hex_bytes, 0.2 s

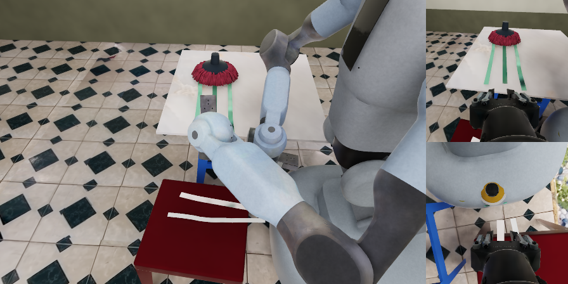R 155 854 578, 0 100 -1, -22 -1 -97, 43. L -13 637 713, -2 64 76, 100 0 4, 33. Camera 692, 0 70 72, 100 0 0

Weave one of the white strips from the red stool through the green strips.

7EC81690F7F58047F19718038078037F78067FBB20
